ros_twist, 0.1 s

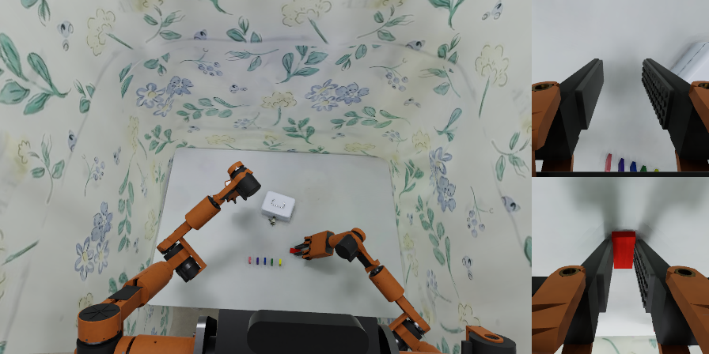R 373 -54 19, 4 50 -87, -99 10 1, 17. L 533 184 133, 12 5 -99, 36 -93 0, 34. Camera 38 51 1327, 45 3 -89, 6 -100 0

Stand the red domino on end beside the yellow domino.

right_twist: {linear: {x: -0.020, y: -0.004, z: 0.021}, angular: {x: -0.01, y: 0.10, z: -0.08}}
right_gripper: {position: 0.004}
left_twist: {linear: {x: 0.000, y: 0.000, z: 0.000}, angular: {x: 0.00, y: 0.00, z: 0.00}}
left_gripper: {position: 0.035}
